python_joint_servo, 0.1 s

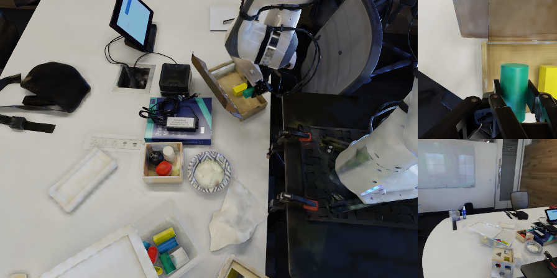R joints -34 30 -8 -141 64 167 43, 294 -312 121, 14 8 -99, 54 -84 0, 31. Camera 407 298 914, 3 -45 -89, -100 -7 0
arm.servo_j([-0.590, 0.524, -0.131, -2.457, 1.116, 2.916, 0.752])
arm.gripper.move(0.031)

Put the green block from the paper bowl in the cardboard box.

arm.servo_j([-0.586, 0.600, -0.151, -2.372, 1.079, 2.893, 0.772])
arm.gripper.move(0.000)
